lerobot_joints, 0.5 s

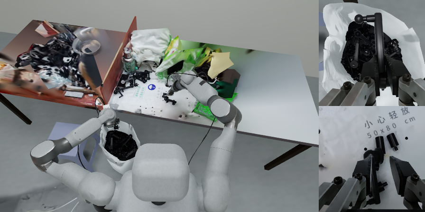R joints 47 75 -107 53 91 -30 -36, 724 -53 90, 32 32 -89, 85 -51 12, 26. L joints -11 -28 57 -100 -139 27 -63, 524 324 -35, 30 8 -95, 29 -96 1, 10. Camera -118 8 1173, 56 0 -83, 3 -100 2
{"right_j1.pos": 47.0, "right_j2.pos": 74.8, "right_j3.pos": -107.3, "right_j4.pos": 53.3, "right_j5.pos": 91.5, "right_j6.pos": -29.8, "right_j7.pos": -36.3, "right_grip.pos": 26, "left_j1.pos": -10.6, "left_j2.pos": -28.0, "left_j3.pos": 57.3, "left_j4.pos": -100.2, "left_j5.pos": -139.1, "left_j6.pos": 26.8, "left_j7.pos": -63.2, "left_grip.pos": 10}

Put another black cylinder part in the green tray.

{"right_j1.pos": 46.9, "right_j2.pos": 74.7, "right_j3.pos": -107.4, "right_j4.pos": 53.0, "right_j5.pos": 91.5, "right_j6.pos": -29.7, "right_j7.pos": -36.3, "right_grip.pos": 27, "left_j1.pos": -8.8, "left_j2.pos": -27.7, "left_j3.pos": 58.4, "left_j4.pos": -99.8, "left_j5.pos": -137.4, "left_j6.pos": 26.4, "left_j7.pos": -61.5, "left_grip.pos": 50}
